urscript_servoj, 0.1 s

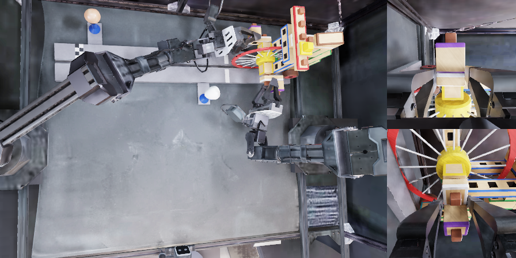R joints 5 27 49 -74 94 77, 190 -263 105, 98 -21 2, -1 2 100, 31. L joints 30 60 -27 22 -35 -108, 323 -214 104, 29 -96 -1, -1 -1 100, 31. Camera -4 197 870, 7 -27 -96, -2 -96 27
servoj([0.0885, 0.4789, 0.8617, -1.2875, 1.6491, 1.3520]) # right
rq_move(133) # right
servoj([0.5273, 1.0453, -0.4798, 0.3853, -0.6049, -1.8852]) # left
rq_move(130) # left

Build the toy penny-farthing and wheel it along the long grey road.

servoj([0.0607, 0.4739, 0.8585, -1.2990, 1.6418, 1.3420]) # right
rq_move(255) # right
servoj([0.4874, 1.0425, -0.4731, 0.4036, -0.6120, -1.8826]) # left
rq_move(255) # left
